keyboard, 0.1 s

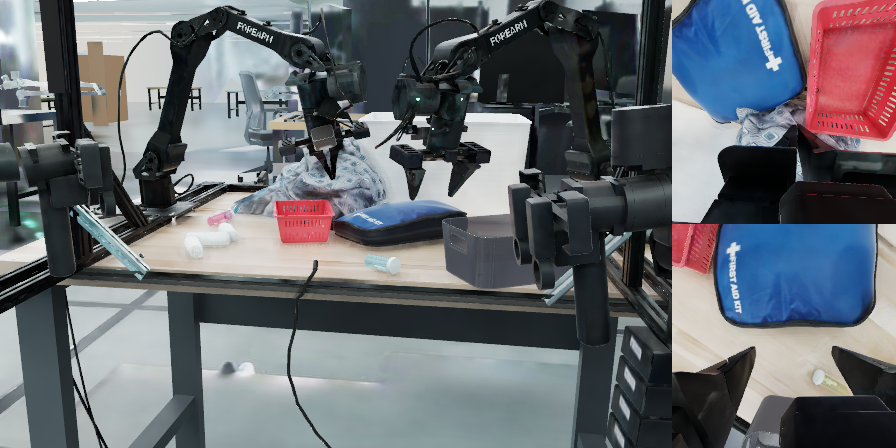R 176 210 1168, -13 97 21, 89 2 46, 80. L -8 197 1308, 21 96 18, -97 22 -3, 0. Camera 316, 0 22 97, 100 0 0

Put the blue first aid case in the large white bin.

R> f8 w1 L> d1 f7 w2
